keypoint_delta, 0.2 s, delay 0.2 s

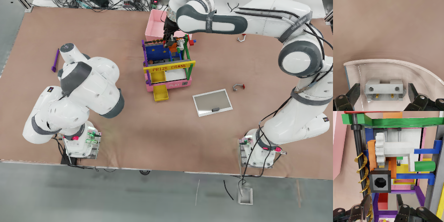R -2 787 660, -26 97 -2, 18 2 -98, 45. L -500 1063 538, -6 99 -9, -75 1 66, 78. Camera 1090, 1 95 32, 100 -1 0

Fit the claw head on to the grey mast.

R499500501507501460493499539 L499500499529500474470500526
